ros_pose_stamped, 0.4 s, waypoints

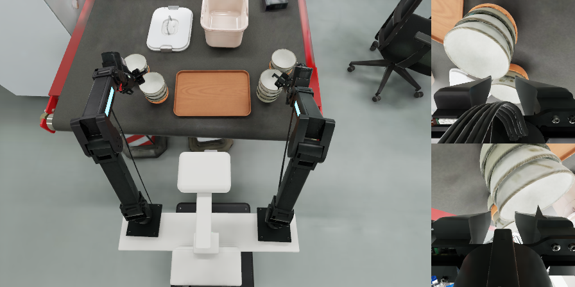R 567 -314 134, 73 1 -68, 37 83 41, 36. L 539 332 154, 55 -4 -83, -37 89 -28, 36. Camera -42 -40 937, 36 2 -93, 4 -100 -1
right_pose: {position: {x: 0.5671, y: -0.3144, z: 0.1335}, orientation: {x: 0.261, y: 0.878, z: 0.121, w: 0.382}}
right_gripper: {position: 0.0361}
left_pose: {position: {x: 0.5386, y: 0.3321, z: 0.1539}, orientation: {x: -0.223, y: 0.931, z: -0.087, w: 0.275}}
left_gripper: {position: 0.0362}

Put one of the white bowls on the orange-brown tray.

right_pose: {position: {x: 0.5683, y: -0.3149, z: 0.1213}, orientation: {x: 0.260, y: 0.877, z: 0.122, w: 0.384}}
right_gripper: {position: 0.0000}
left_pose: {position: {x: 0.5386, y: 0.3322, z: 0.1540}, orientation: {x: -0.223, y: 0.931, z: -0.087, w: 0.275}}
left_gripper: {position: 0.0361}
